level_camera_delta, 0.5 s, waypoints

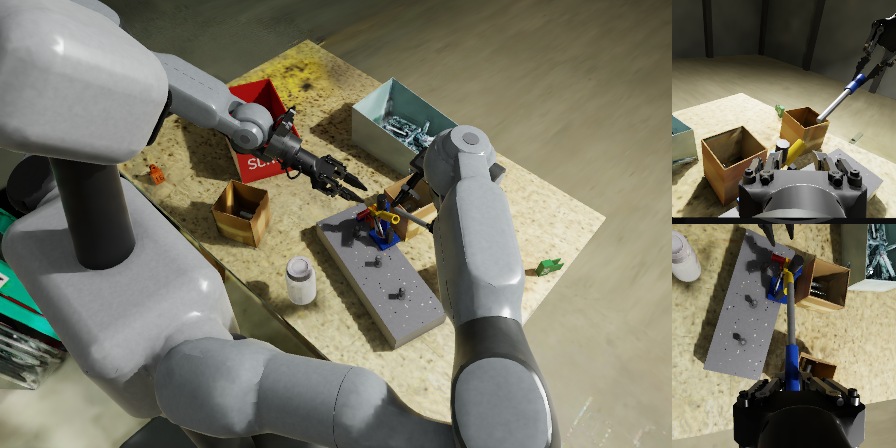R 217 768 568, 14 95 28, 66 -30 69, 19. L 59 834 733, 87 42 -27, -21 -19 -96, 44. Camera 1045, 0 79 61, 100 0 0

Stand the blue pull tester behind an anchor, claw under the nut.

R500500500500500500481 L503511520522501499501
